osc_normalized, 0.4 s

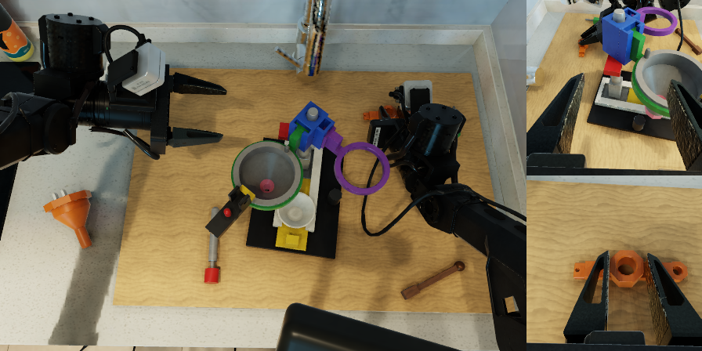R 618 -62 38, 83 25 -50, 28 -96 0, 25. L 438 196 222, 30 -92 -24, -95 -31 -1, 60. Camera 194 62 706, 34 10 -93, 27 -96 0

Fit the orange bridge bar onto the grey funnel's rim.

[-0.083, -0.032, 0.418, -0.004, 0.003, 0.050, 0.73, 0.000, 0.000, 0.000, 0.000, 0.000, 0.000, -0.31]
